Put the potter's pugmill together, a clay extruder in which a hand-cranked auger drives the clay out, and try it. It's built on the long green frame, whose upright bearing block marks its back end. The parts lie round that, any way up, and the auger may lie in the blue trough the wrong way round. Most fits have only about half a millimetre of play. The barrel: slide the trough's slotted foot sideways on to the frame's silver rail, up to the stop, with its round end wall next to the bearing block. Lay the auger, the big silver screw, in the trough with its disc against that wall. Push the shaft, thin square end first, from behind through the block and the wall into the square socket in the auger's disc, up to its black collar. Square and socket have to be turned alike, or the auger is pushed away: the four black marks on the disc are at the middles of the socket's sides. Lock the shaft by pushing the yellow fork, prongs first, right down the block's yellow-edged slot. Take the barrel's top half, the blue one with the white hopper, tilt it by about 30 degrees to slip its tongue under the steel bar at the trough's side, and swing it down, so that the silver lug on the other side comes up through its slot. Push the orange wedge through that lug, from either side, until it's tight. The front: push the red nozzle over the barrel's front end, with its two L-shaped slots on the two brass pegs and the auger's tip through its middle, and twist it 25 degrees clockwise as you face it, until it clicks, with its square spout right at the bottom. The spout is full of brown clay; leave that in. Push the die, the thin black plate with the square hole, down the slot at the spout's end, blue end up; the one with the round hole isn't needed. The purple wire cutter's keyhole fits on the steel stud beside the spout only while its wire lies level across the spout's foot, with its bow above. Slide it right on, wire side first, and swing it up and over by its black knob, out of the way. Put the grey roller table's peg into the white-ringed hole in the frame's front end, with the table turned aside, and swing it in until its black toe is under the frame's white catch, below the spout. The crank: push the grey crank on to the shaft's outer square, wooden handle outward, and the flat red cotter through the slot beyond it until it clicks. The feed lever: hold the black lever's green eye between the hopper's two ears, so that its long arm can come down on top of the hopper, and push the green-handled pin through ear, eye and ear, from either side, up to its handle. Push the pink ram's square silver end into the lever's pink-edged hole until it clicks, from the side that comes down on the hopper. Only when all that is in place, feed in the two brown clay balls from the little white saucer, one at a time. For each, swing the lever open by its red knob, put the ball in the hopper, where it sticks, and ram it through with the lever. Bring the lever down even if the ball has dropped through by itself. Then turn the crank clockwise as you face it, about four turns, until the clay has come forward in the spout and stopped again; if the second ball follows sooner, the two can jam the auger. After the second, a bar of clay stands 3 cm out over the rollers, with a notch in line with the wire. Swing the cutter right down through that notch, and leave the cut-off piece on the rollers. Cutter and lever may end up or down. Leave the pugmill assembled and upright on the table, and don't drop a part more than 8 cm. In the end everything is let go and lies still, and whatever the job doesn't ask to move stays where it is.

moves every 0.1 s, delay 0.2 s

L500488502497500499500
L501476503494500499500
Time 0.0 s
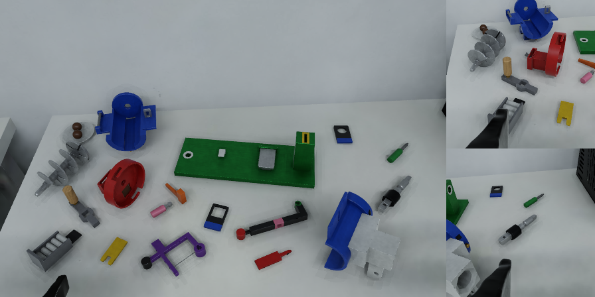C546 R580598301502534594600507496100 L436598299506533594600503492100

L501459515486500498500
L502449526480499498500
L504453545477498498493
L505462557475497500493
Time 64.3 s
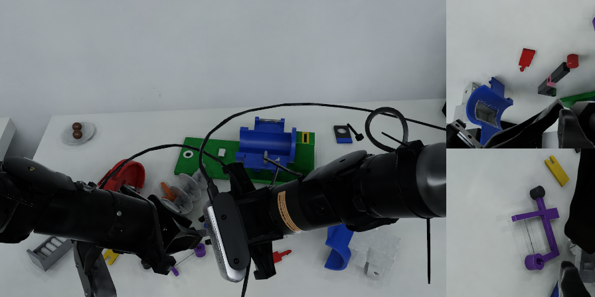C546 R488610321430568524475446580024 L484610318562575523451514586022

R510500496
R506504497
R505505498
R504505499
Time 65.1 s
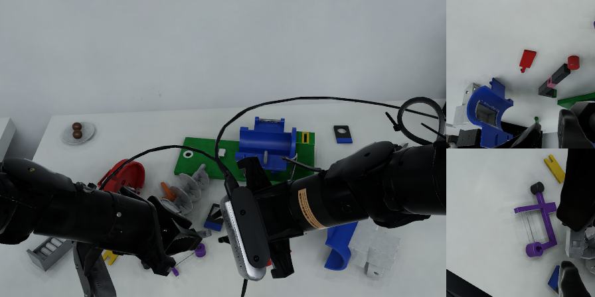C546 R492607319431568523475446580024 L484610318562575523451515586022

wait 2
R500495503500504503500 L491498494501503502490
R499489506500507506500 L482496488503507505490
R500479513499515511500 L466484480513513509490
R502472519498522515500 L455474474521518513490
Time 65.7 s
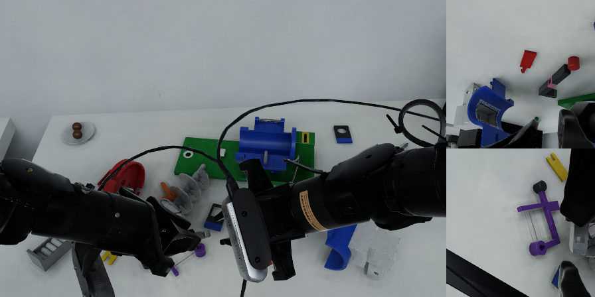C546 R493607319430568524476447581024 L483610317562575522451515586022

R509470523493529518500 L457461474532520514490
R514471524490533519500 L464454475538520514490
R520475520483535519500 L485445486540520507490
R524480516479536520500 L504438495540520501490
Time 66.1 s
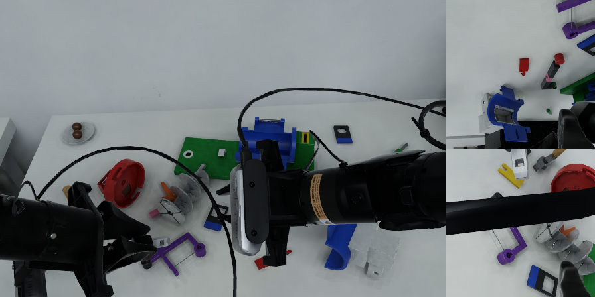C546 R494599324427557539505449586024 L470600309558575531466488593022

R524486509474534520500 L522444519533522496490
R523490504472532521500 L533448540528523492490
R522491502471531522500 L536465560524523495490
R522492503471532523500 L537482568522522498490
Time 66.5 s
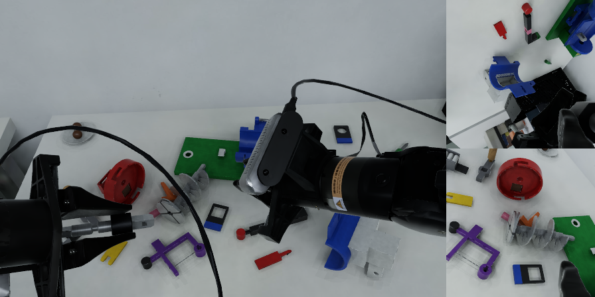C546 R501592330434552554548473584024 L471583309567560544487452587022

R522491505471533523500 L537499570524520502490
R523491507472533523500 L535510571526518505490
R526489511475534523500 L532512564527515506490
R526485515477535524500 L530512557526514507490
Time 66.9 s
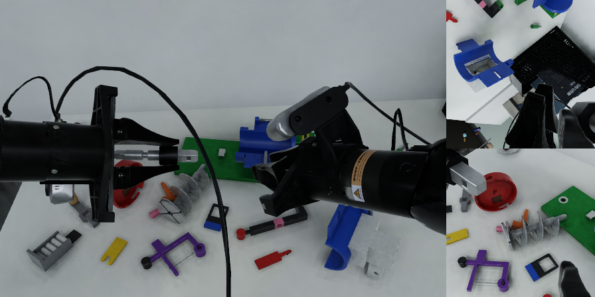C546 R508589331442555560576513563024 L483580329579550536506435576022

R525483516480533521500 L524507542521510505490
R519485513487527515500 L515501526514506503490
R523485516489528514500 L511498519511503502490
R526487517485531515500 L507496513507502501490
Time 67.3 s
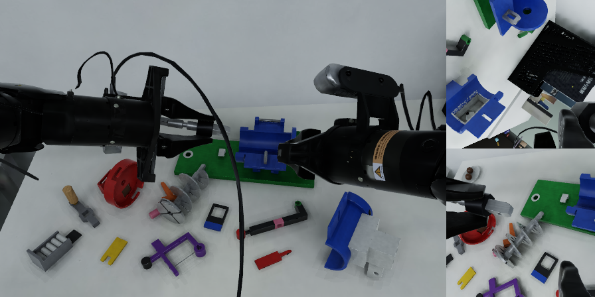C546 R517586335451559564586545524024 L492586345581547535521421558022

R528488516480533517500 L505496510506501501490
R518494507475525515500 L503495507504500501490
R507500497473517515500 L502495506504500501490
R490502490472505514500 L502495506503500500490
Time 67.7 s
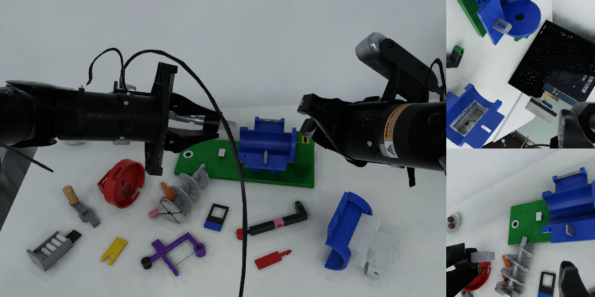C546 R525583340464564568579559486024 L493587348582546535523419553022

R478503487472498515500 L502495505503500500490
R472500492468495519500 L502496504
R471498498465496523500 L501498503
R471497506464499528500 L500499502
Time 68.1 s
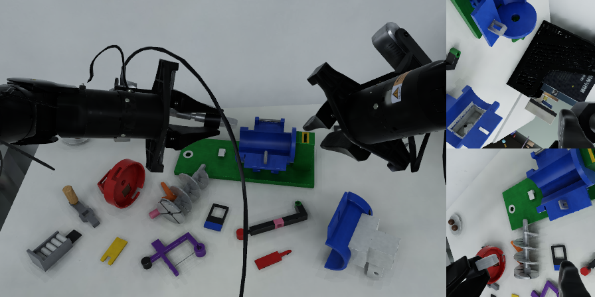C546 R524582338459575551566563459024 L494586348582545536523418552022

R470496509465501531500
R472496512468508532500
R474494513469513532500
R477494513469519529500
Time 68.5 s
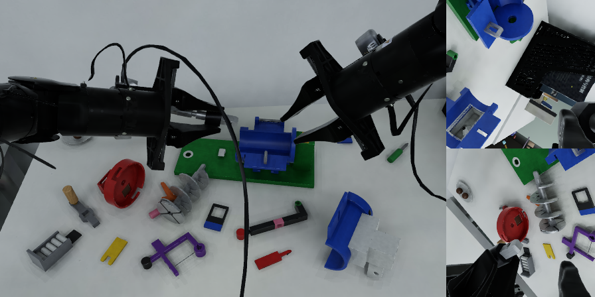C546 R516582341437574523545559433024 L494585349582545536523417551022

R479494514468522527500
R482495511470521523500
R485496509472520520500
R489498505479515514500
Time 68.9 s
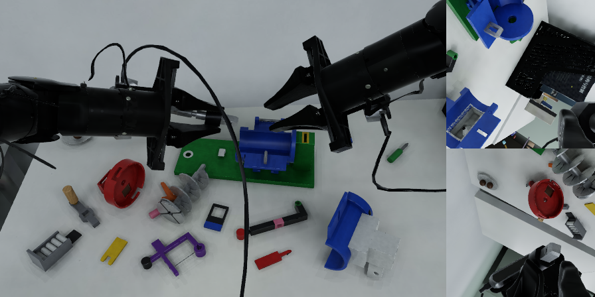C546 R510582346421559518511541410024 L494585349582545536523417551022

R492501504484511510500
R494502503491506506500
R496502502495503503500
R496502501497501502500
